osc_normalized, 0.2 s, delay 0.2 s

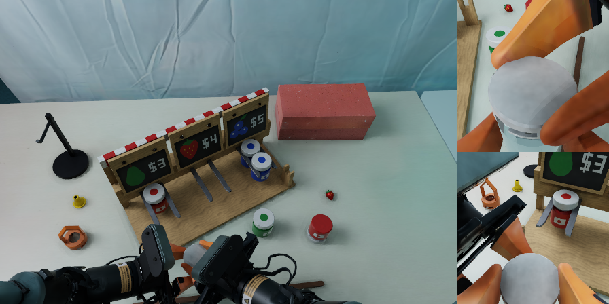R 199 1 148, 59 68 -44, 76 -66 -1, 45. L 199 7 104, 30 -82 -49, -94 -34 -1, 46. Camera -13 -46 746, 59 -3 -80, -5 -100 0

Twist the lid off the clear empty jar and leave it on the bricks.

[0.001, -0.006, 0.000, -0.003, -0.021, 0.206, 1.00, -0.006, -0.002, -0.003, 0.005, -0.003, -0.012, 0.99]
